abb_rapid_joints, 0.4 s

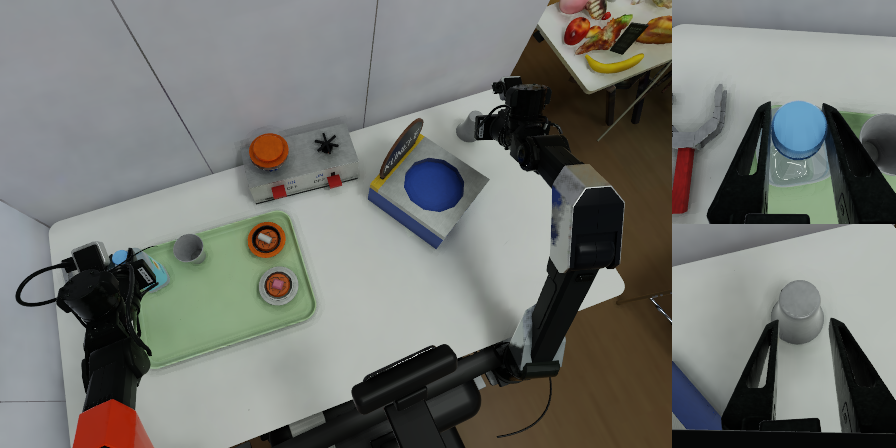R joints -15 118 -87 9 1 0, 498 -463 118, 74 -19 -65, -26 -97 0, 29. L joints 5 95 -58 -10 -2 0, 433 359 164, 86 6 -50, 7 -100 0, 30. Camera 91 58 903, 34 -13 -93, -35 -94 0
T_ROB_R: MoveAbsJ [-14.6,117.8,-87.3,8.6,1.1,0.0], vmax, fine, tool0;
T_ROB_R: g_MoveTo 28.7;
T_ROB_L: MoveAbsJ [4.7,94.6,-58.3,-10.4,-2.0,-0.4], vmax, fine, tool0;
T_ROB_L: g_MoveTo 29.7;

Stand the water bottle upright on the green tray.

T_ROB_R: MoveAbsJ [-14.5,118.3,-86.8,7.4,0.8,0.2], vmax, fine, tool0;
T_ROB_R: g_MoveTo 29.0;
T_ROB_L: MoveAbsJ [4.7,94.6,-58.3,-10.4,-1.9,-0.3], vmax, fine, tool0;
T_ROB_L: g_MoveTo 56.0;
